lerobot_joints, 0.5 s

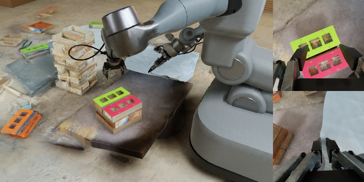R joints -70 44 -9 111 71 -18 31, 396 -134 182, 60 29 -74, 8 -95 -30, 10. L joints -12 -28 71 -109 -83 43 -7, 447 160 288, 27 -33 -90, -70 -72 6, 66. Camera -144 1025 927, 39 -72 -57, -88 -47 0
{"right_j1.pos": -69.5, "right_j2.pos": 44.5, "right_j3.pos": -9.1, "right_j4.pos": 111.0, "right_j5.pos": 71.1, "right_j6.pos": -17.9, "right_j7.pos": 30.7, "right_grip.pos": 10, "left_j1.pos": -11.7, "left_j2.pos": -27.7, "left_j3.pos": 71.3, "left_j4.pos": -108.9, "left_j5.pos": -83.2, "left_j6.pos": 43.1, "left_j7.pos": -6.7, "left_grip.pos": 65}

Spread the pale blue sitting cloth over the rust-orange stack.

{"right_j1.pos": -66.9, "right_j2.pos": 53.7, "right_j3.pos": -15.3, "right_j4.pos": 103.4, "right_j5.pos": 62.6, "right_j6.pos": -17.3, "right_j7.pos": 35.6, "right_grip.pos": 0, "left_j1.pos": -18.2, "left_j2.pos": -31.5, "left_j3.pos": 76.8, "left_j4.pos": -111.2, "left_j5.pos": -100.4, "left_j6.pos": 42.0, "left_j7.pos": -24.2, "left_grip.pos": 64}
